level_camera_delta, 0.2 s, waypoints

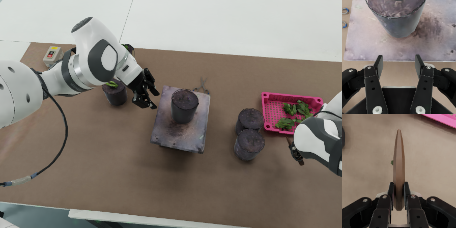R 435 787 342, -1 100 0, 98 1 20, 17. L -62 693 512, 49 87 -7, -14 0 -99, 56. Camera 864, -1 84 55, 100 1 0

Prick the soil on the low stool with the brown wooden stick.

R513520488509495500483 L500501499500500500501
